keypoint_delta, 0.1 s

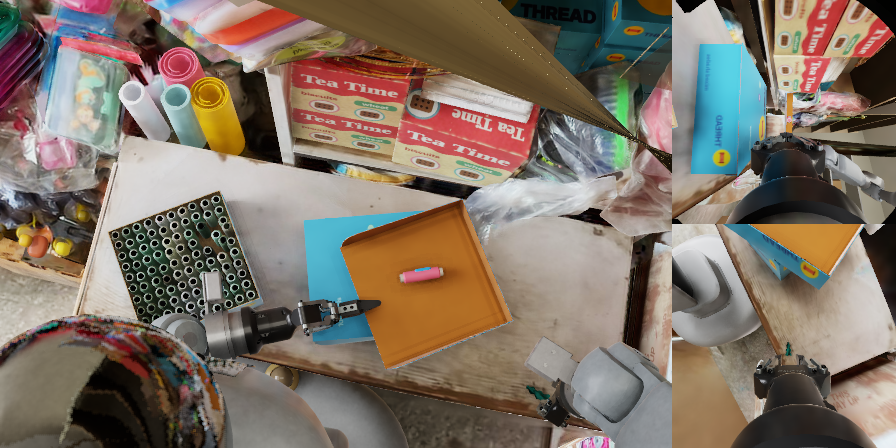R 321 1286 38, -1 100 0, 59 0 81, 35. L 55 1203 166, 98 1 21, 1 -100 0, 2. Camera 1334, 0 97 23, 100 0 0

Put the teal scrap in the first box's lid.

R497521502496499497502499504 L500500500500505500500496500
